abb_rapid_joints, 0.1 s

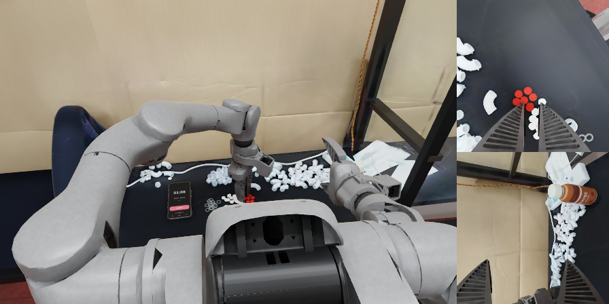R joints -128 18 9 -168 95 -19 -56, 430 -248 263, 93 0 -38, -38 1 -93, 119. L joints -7 -3 124 -52 -30 14 -64, 550 -41 20, 0 0 -100, -82 57 0, 22. Camera -186 49 856, 76 -5 -65, -8 -100 -3
T_ROB_R: MoveAbsJ [-127.6,17.9,8.8,-167.7,95.1,-19.1,-56.1], vmax, fine, tool0;
T_ROB_R: g_MoveTo 118.8;
T_ROB_L: MoveAbsJ [-6.8,-3.3,123.6,-52.1,-29.5,13.6,-64.3], vmax, fine, tool0;
T_ROB_L: g_MoveTo 21.9;

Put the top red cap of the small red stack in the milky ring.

T_ROB_L: MoveAbsJ [-7.0,-3.4,123.9,-52.1,-30.0,13.4,-63.7], vmax, fine, tool0;
T_ROB_L: g_MoveTo 22.2;
